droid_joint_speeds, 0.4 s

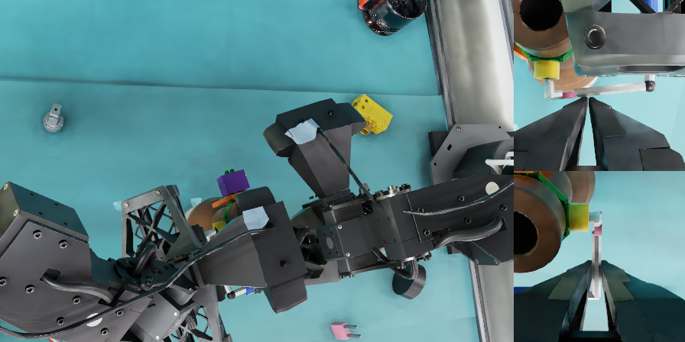R joints 9 13 1 -1 78 85, -79 -66 140, 2 -2 -100, 27 -96 2, 4. L joints -19 3 23 34 37 -59, -84 26 133, 15 -57 -81, -96 -27 1, 0. Camera -114 199 696, 19 -38 -90, -9 -92 37

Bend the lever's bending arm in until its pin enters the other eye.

[0.00, 0.01, -0.02, 0.00, 0.03, 0.00, 1.00, 0.00, 0.00, 0.01, 0.01, -0.01, -0.02, 1.00]
